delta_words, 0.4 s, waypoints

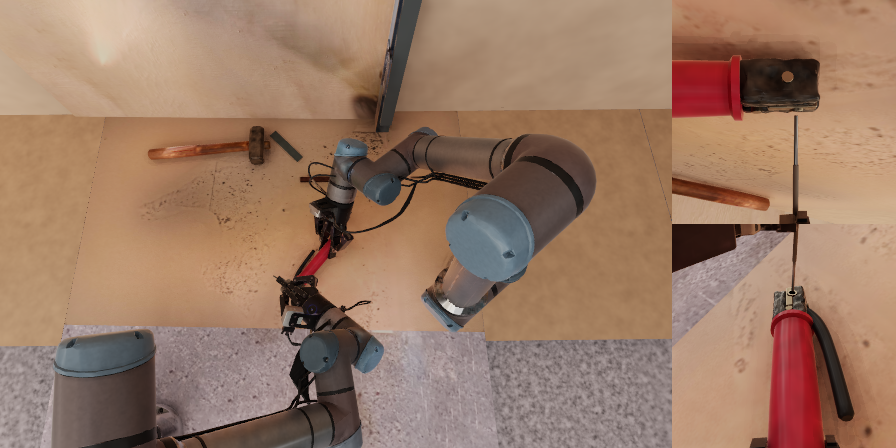R -24 1065 268, -20 74 -64, -65 39 65, 33. L -140 1008 170, -69 41 59, -61 11 -79, 2. Camera 1103, 0 95 31, 100 0 0

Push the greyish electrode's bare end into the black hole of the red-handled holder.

R right 0 close 33 L right 2 down 4 near 1 tipaway 0 close 2
